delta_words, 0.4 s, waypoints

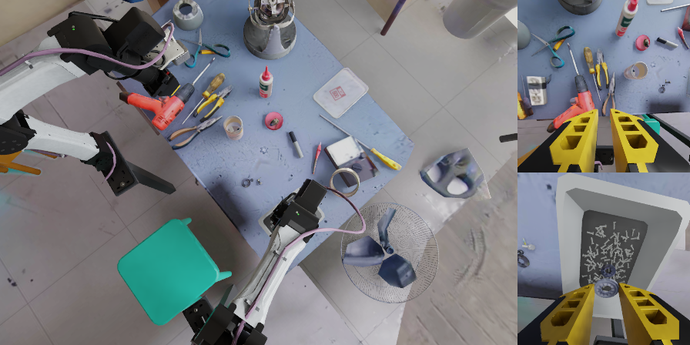R 83 826 22, 2 100 2, 76 0 -65, 30. L -223 670 366, 33 93 18, 64 -8 -76, 16. Camera 903, 0 98 20, 100 0 0

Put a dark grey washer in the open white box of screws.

R right 2 down 9 near 3 tipnear 1 tipleft 1 close 5 L right 0 tipaway 0 close 1
